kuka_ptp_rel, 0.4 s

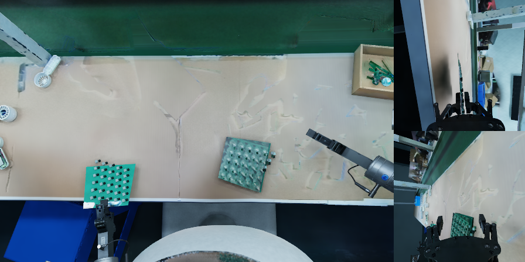R joints -21 98 -43 -111 126 -4 42, 295 -250 105, 58 72 -38, 3 -48 -87, 69. L joints 83 31 11 -120 -121 -30 -45, 125 299 68, 93 19 -32, 32 0 95, 8. Camera 162 1 853, 20 7 -98, 0 -100 -7

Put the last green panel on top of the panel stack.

R: GRIP(70.4)
L: PTP_REL {A1 0.29, A2 22.02, A3 -7.98, A4 0.02, A5 5.58, A6 13.72, A7 1.45}
L: GRIP(0.0)
